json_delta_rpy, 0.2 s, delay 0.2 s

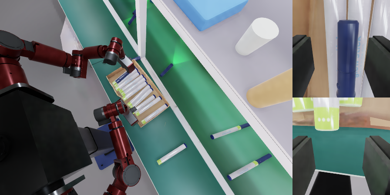R 341 3 82, 6 3 -100, 16 -99 -2, 38. L 468 294 91, 7 2 -100, 24 -97 0, 39. Camera 344 -169 940, 16 25 -96, 87 -49 2

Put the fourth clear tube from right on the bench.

{"right": {"position": {"x": -0.3, "y": 0.6, "z": 0.3}}, "left": {"grip": 0.48}}
